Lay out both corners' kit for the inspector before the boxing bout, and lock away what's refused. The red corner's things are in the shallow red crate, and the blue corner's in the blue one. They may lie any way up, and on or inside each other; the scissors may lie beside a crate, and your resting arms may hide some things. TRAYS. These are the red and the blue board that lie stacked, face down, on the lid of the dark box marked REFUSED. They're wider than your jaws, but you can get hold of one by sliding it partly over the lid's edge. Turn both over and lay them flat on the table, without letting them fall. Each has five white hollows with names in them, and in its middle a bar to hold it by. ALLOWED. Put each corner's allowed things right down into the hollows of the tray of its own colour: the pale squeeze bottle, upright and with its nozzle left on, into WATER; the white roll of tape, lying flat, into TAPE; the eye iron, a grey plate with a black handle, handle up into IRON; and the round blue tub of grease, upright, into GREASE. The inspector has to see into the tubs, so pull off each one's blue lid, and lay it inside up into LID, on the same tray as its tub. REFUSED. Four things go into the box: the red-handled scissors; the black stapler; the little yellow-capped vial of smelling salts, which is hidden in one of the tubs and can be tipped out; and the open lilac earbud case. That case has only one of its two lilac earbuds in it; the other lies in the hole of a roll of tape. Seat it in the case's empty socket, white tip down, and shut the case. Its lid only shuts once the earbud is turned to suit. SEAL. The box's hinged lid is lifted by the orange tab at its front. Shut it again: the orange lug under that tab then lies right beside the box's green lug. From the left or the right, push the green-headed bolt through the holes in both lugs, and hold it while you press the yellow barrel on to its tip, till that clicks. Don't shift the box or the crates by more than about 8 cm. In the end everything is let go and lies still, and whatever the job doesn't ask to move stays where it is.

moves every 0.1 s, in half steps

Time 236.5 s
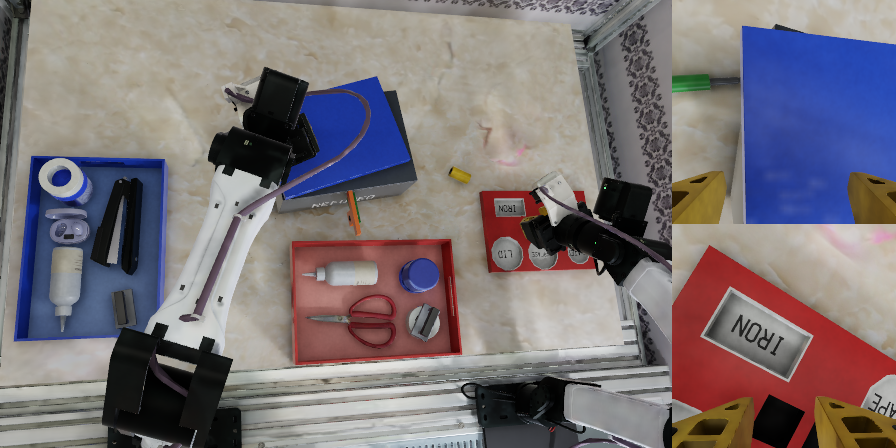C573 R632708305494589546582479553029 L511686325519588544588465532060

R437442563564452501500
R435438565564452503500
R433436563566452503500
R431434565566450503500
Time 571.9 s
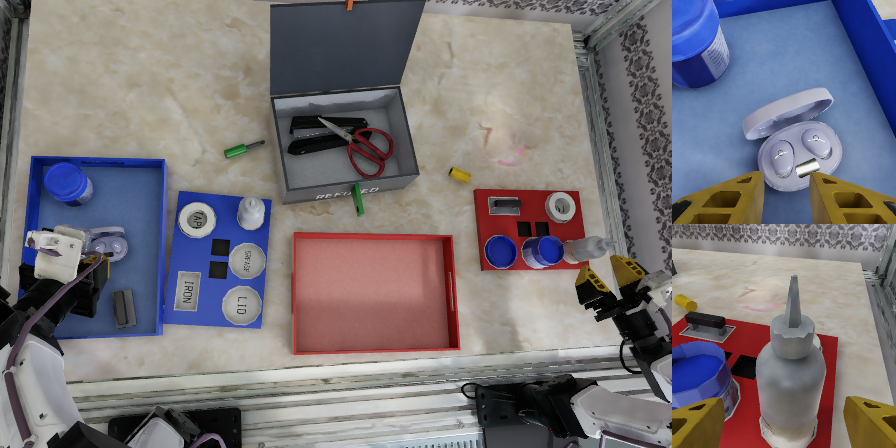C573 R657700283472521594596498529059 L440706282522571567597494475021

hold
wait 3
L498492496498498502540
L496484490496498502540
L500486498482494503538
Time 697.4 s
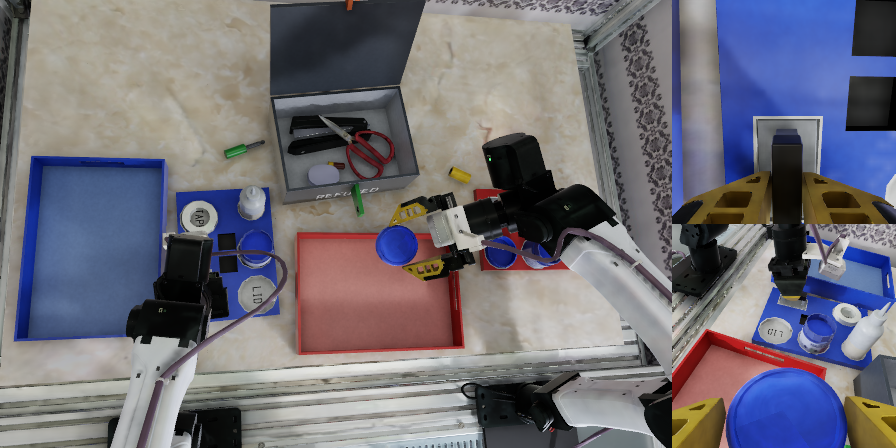C573 R552670281413544478469486594059 L481713270504596526599493511013

L494508500497498516490
L492508500497496512490
L492506500498496510490
L492506500498496508490
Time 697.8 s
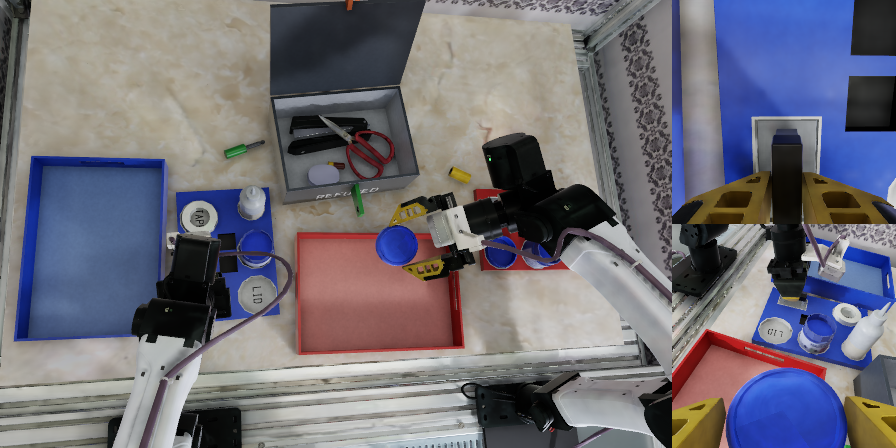C573 R552670281413544478469486594059 L481713270501597526599496511013

L492506500496496508490
L492506500496496508516
L492506500498496508516
L492506500498496508514
L492502496498496506500
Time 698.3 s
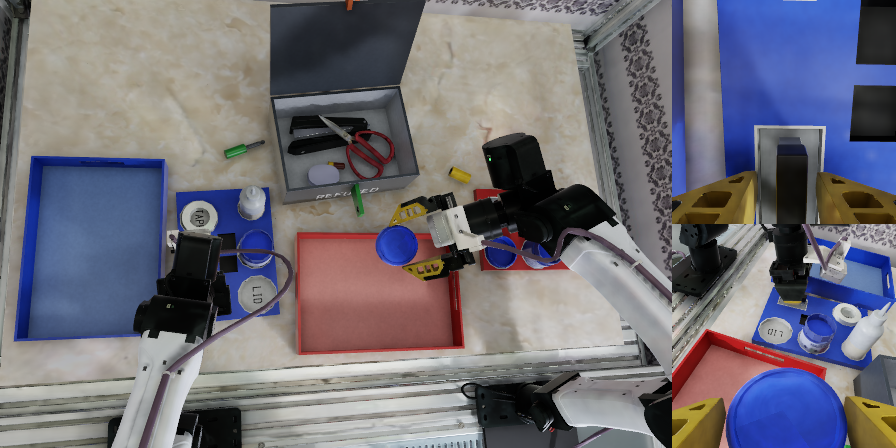C573 R552670281413544478469486594059 L481714271500596526599497511028

L494502492496498504500
L496502492
L498490490
L501478488
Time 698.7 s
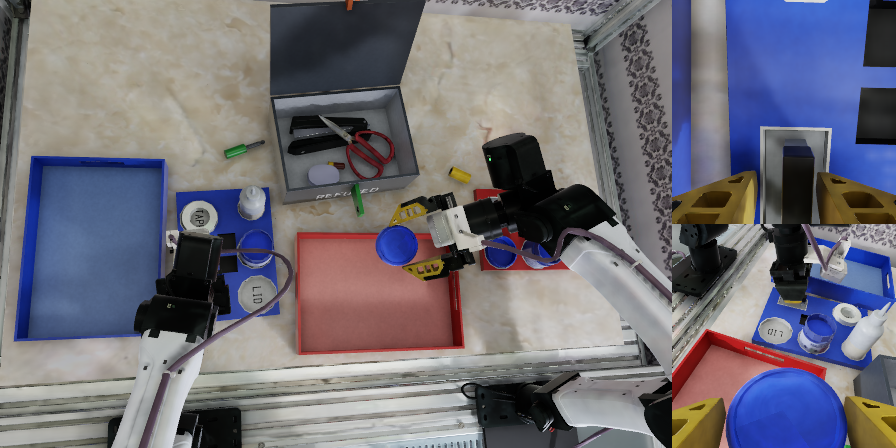C573 R552670281413544478469486594059 L480714271498597526599499512028

L501458486
L501438486
L501436488
L501448484
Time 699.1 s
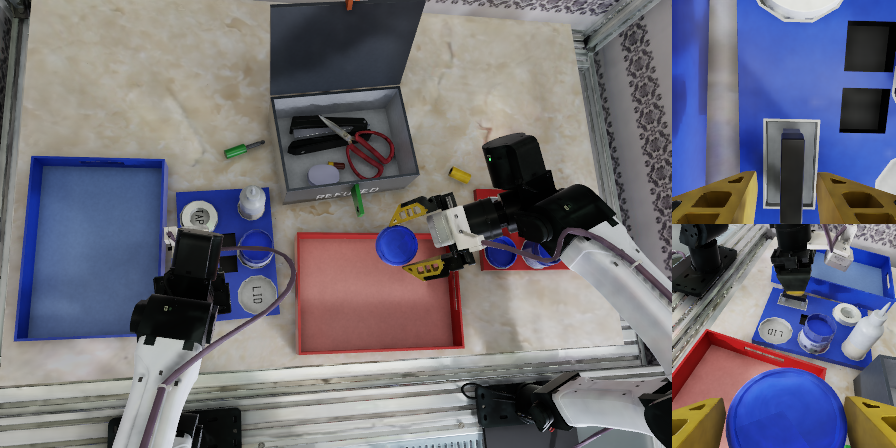C573 R552670281413544478469486594059 L480707272498596527599499512028

L501470478
L499482480494500502500
L499484486
L500484492
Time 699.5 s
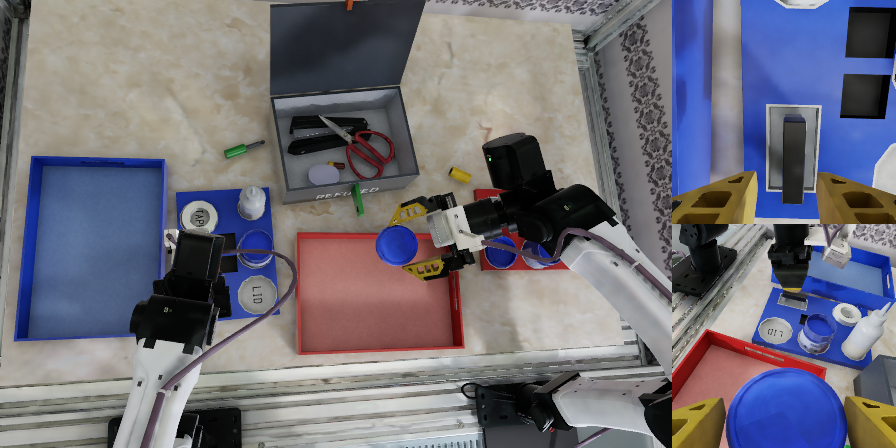C573 R552670281413544478469486594059 L480706270497597525599500513028

L500482494
L500482496
L500486496
L500492496
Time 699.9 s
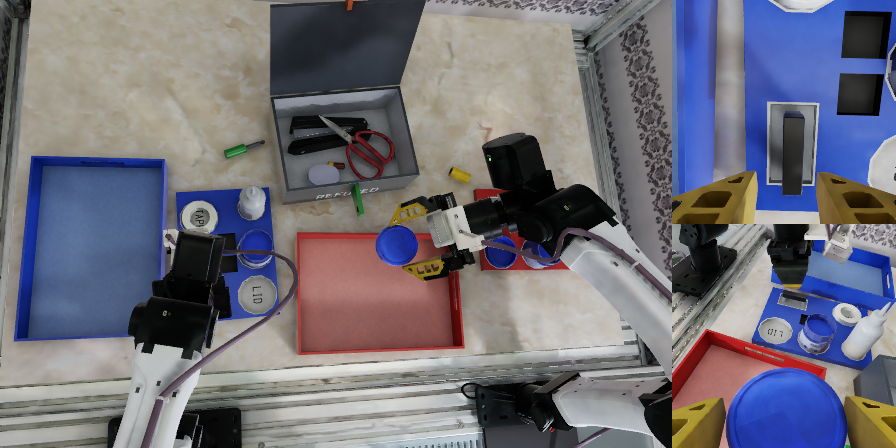C573 R552670281413544478469486594059 L480704269497597525599500513028

L500498496
hold
hold
hold
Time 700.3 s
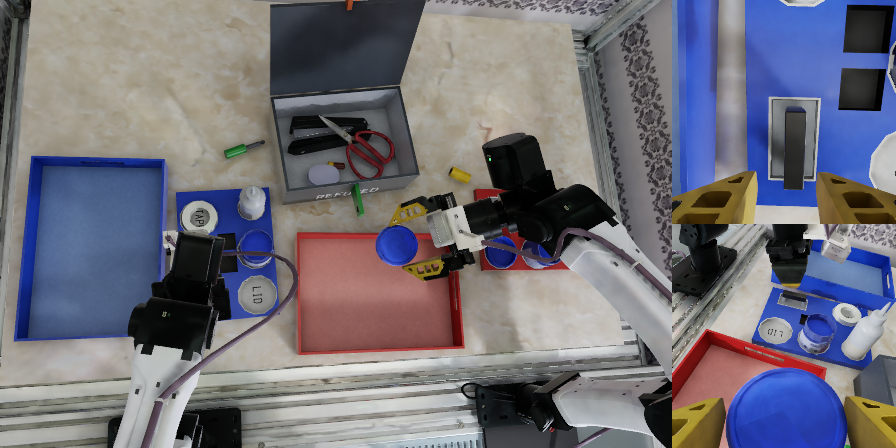C573 R552670281413544478469486594059 L480704269497597525599500513028

hold
R500500500490504500490 L502492502508500496500
R500500500482508497490 L502484504516500493500
R500498500468512495490 L516470503529504489500
R500498500456516494490 L530468495537508486500
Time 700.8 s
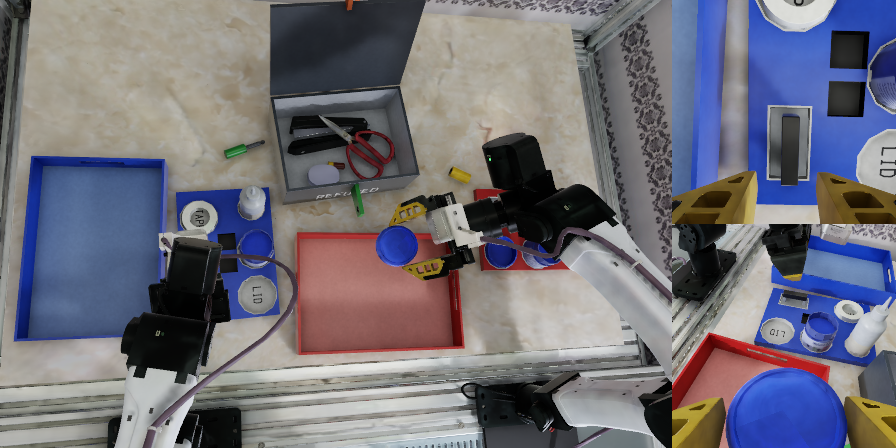C573 R552670281413544478472493596059 L481699269499594535599497512028

R500496502448520494490 L548470490539510482540
R498496504442522493490 L564470493541510480540
R500496504440522493490 L574466501543506480531
R500494506440522493490 L578464506543502480511
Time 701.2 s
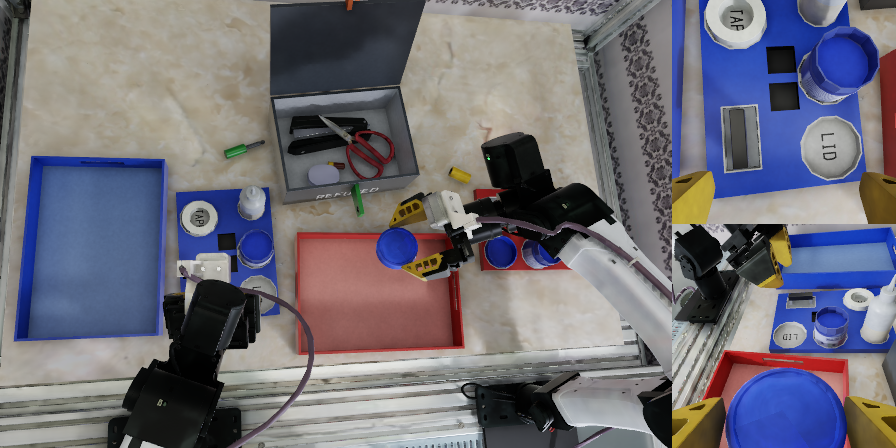C573 R552669281413542476481516597059 L492691266511584553599487500074

R500494506452516496490 L553474512533496485506
R500494506456516496490 L551474518533490485500
R498492506456516496490 L555472519537488486500
R498492506460516496490 L559472517537492486500
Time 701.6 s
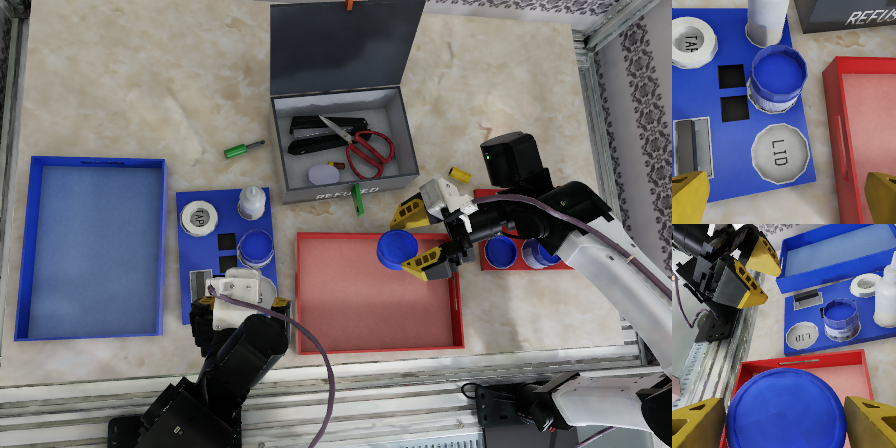C573 R552669281412541475489533594059 L501687264517576562598482494077

R498492508458516498490 L561464519539490482500
R500494508456516498490 L561460523541486480500
R500494508460514498490 L563464523541488482500
R500498510460516498490 L567462523541488480500
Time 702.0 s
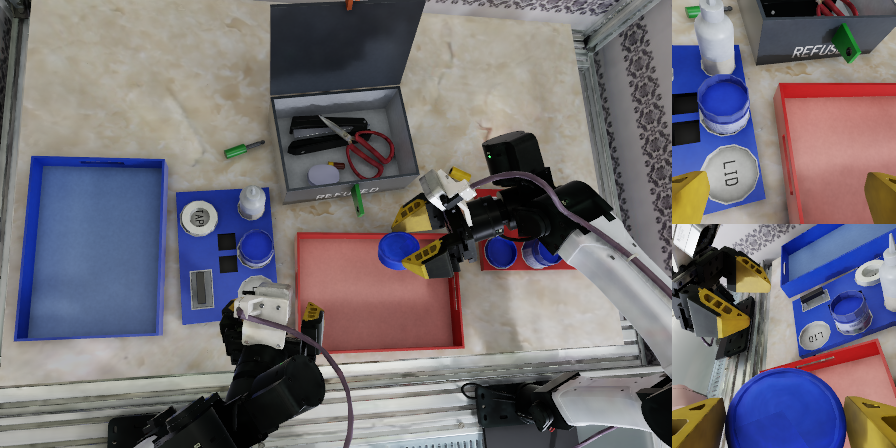C573 R552668281411538474498553585059 L513680263526561575596476487077

R498498510458516496490 L569464525541488482500
R498500510460514498490 L567466523539488482500
R500502508458516496490 L571462521541490480500
R500504508456516496490 L573458521545492476500
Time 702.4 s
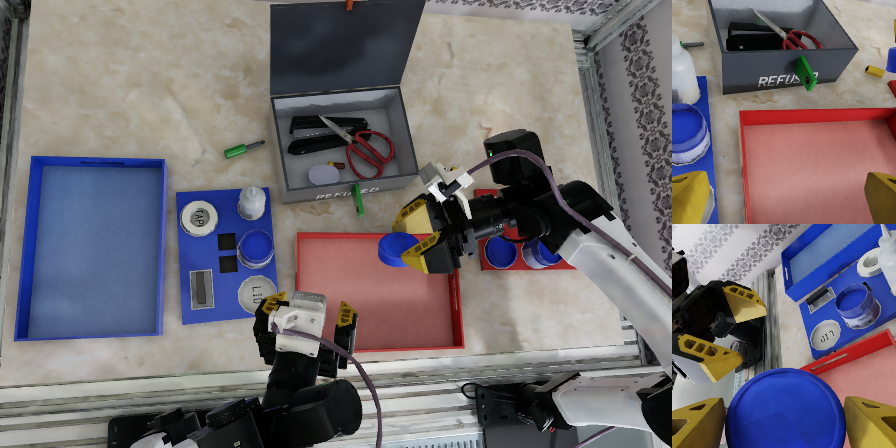C573 R551666281410536474504565576059 L523676264528550582595474483077

R500506508460514496490 L563464521541492478500
R500504508458516498490 L565462521543494478500
R500504508456518498490 L569456523545496478500
R500504508462514498490 L557462519539496480500
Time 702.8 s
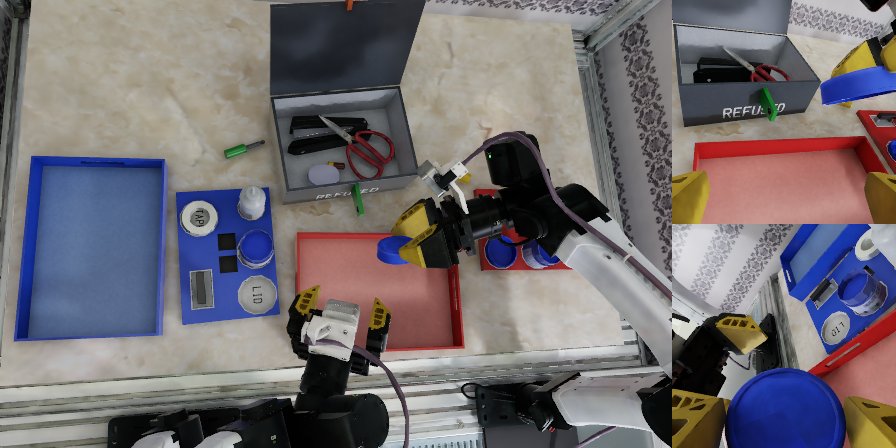C573 R551668282410534474513580559059 L536672266532531590593472477077

R500496510464514498490 L549464518539498480500
R498490510468514501490 L541462518539498480500
R500492508468514499490 L541466518539500482500
R500494506476510501490 L528472511529500485500
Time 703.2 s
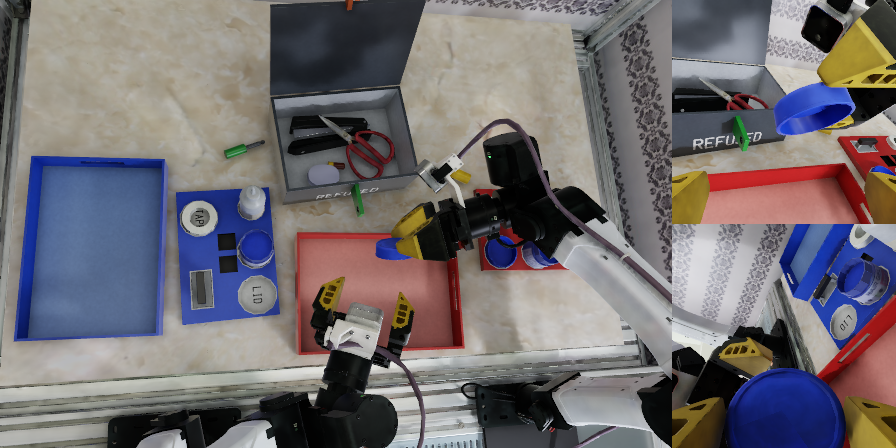C573 R551668283409532474519588543059 L544670268534515593591471471077

R500490506478510501490 L517470513529500483500
R502490506478510501490 L511470515529500481500
R502490504478512501490 L509484516527500485500
R502488504480510501490 L507486514527500487500
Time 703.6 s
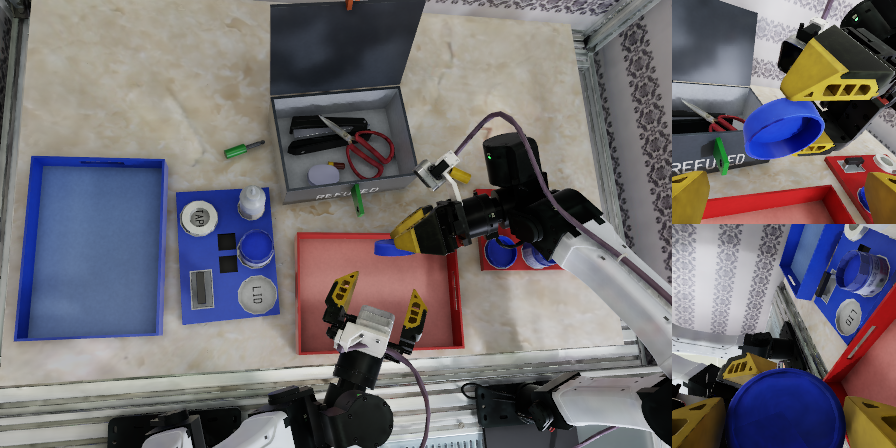C573 R550669283408531475523592531059 L547667270535503593590470467077

R502484502486508503490 L499482512521500487500
R502478504480512503490 L500482510521502489500
R502480504470516501490 L498486510521504489500
R502478504462518498490 L496496508516504493500
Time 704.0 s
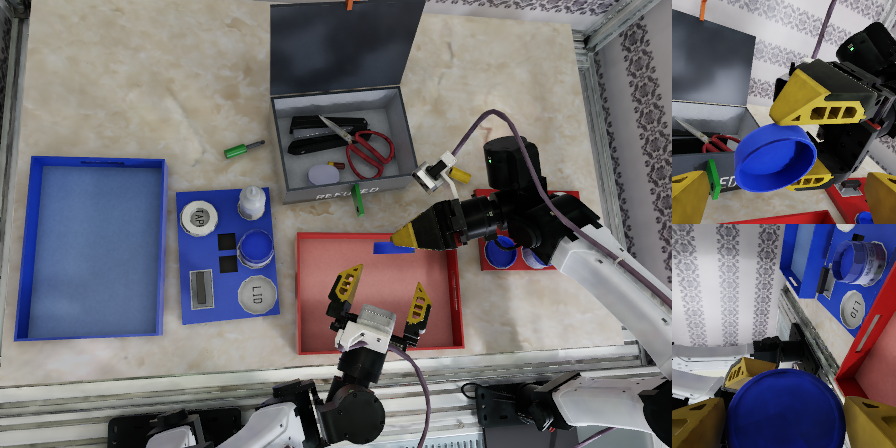C573 R550669283408530476527595515059 L548665272533494594589468467077

R502474506458520498490 L496500502512504497500
R500474504456520498490 L496496498508506496500
R498476502454522498490 L496500498506506498500
R498478504456522498490 L498506498506506500500
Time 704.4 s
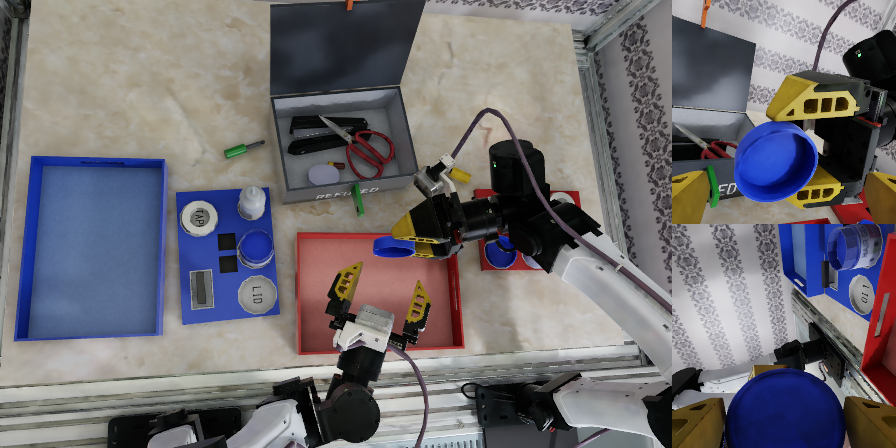C573 R550669284406528478531594488059 L548664272533491594588468466077

R496478504456520498490 L498506498506506500500
R496478506466518498490 L498506498504506500500
R496478506476514501490
R498480504488510501490 L500496498
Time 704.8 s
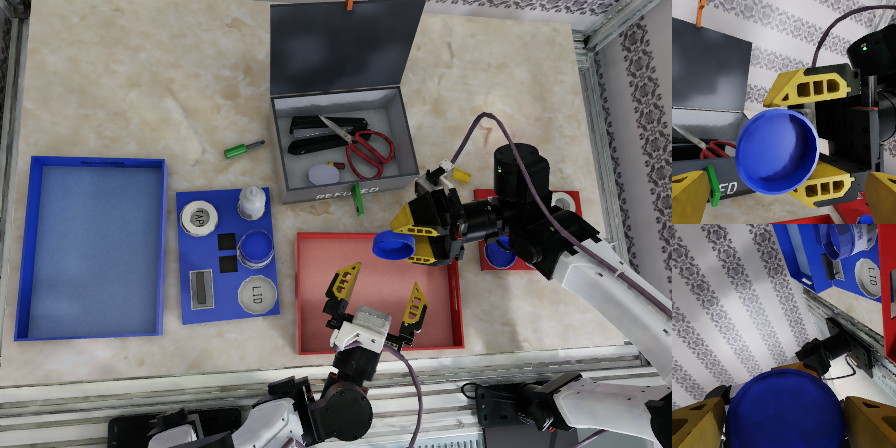C573 R550668284405525480531589466059 L548665272535490593588469463077

R500480504498508502490 L500496500
R500482504504506502490
R500484502508504502490
R500484502508504502490
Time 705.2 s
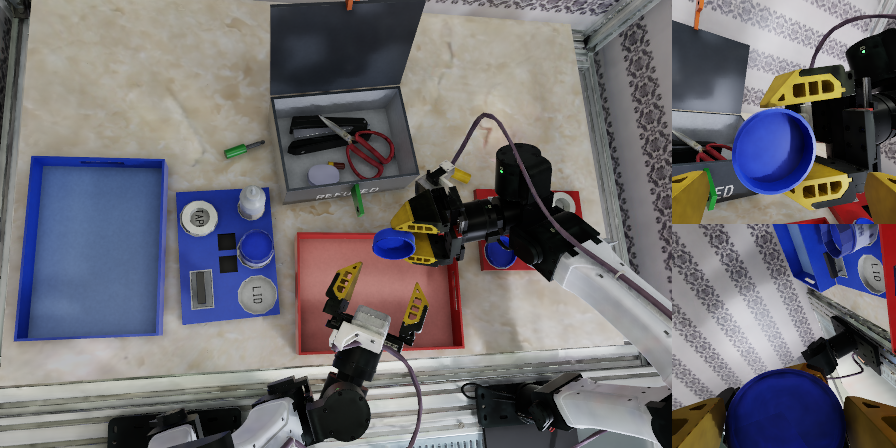C573 R550668285405525480531588463059 L548665272536489593587468462077

R500486502510504502490
R500488502508502502490
R500492504506502500490
hold
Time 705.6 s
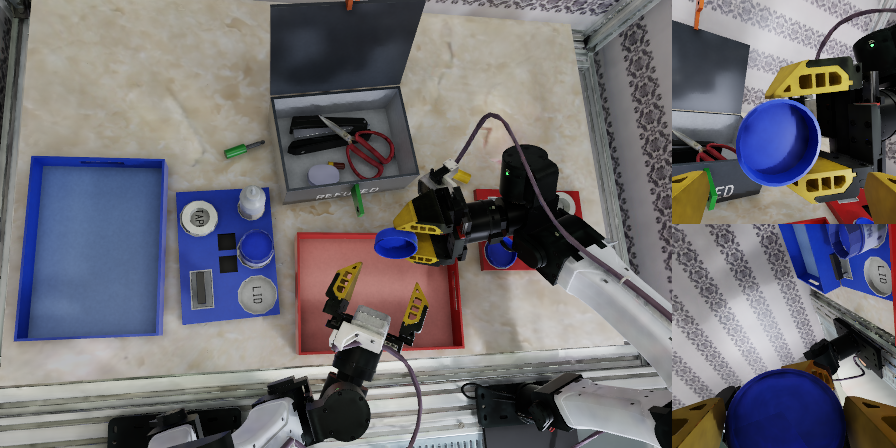C573 R550666285405524482529589465059 L548665272536489593587468462077

hold
hold
hold
hold
L505502516
